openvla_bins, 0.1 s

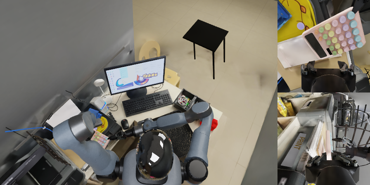R -203 317 1161, -96 28 6, -19 -49 -85, 15. L -361 346 1148, -27 65 71, 54 71 -45, 76. Camera 1400, -1 -53 -85

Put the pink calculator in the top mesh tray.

128 127 128 127 128 129 0 128 128 128 128 128 128 188
